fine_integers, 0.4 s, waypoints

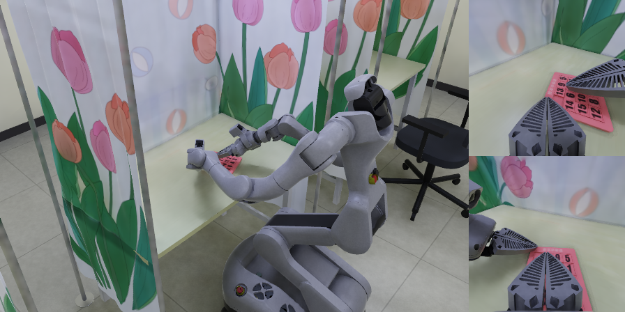R 499 -68 52, 77 24 -59, 30 -95 0, 0. L 535 -9 26, 42 -65 -63, -84 -54 0, 0. Base. Camera -562 1311 1243, 47 -68 -56, -82 -57 0
49901,-6833,5217,-26535,-4007,-13459,0,53519,-927,2562,22079,-12139,10489,0,0,0,0

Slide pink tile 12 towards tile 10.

47959,-6747,5083,-26589,-3942,-13592,0,53230,-653,1875,22203,-12103,10328,0,-4,0,-4
